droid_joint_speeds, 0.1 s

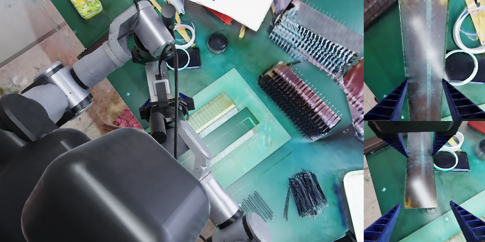R joints -40 -9 66 -95 -9 60 -58, 313 183 69, 42 57 -71, 80 -60 0, 94. L joints -27 26 -5 -93 20 105 22, 384 294 58, 10 15 -98, 81 -59 -1, 65. Camera 124 -61 1057, 17 15 -97, 67 -74 0

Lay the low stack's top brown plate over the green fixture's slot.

[0.00, 0.00, 0.00, 0.00, 0.00, 0.00, 0.00, 0.09, -0.03, -0.02, -0.01, -0.06, 0.00, 0.05, -0.02, 0.76]
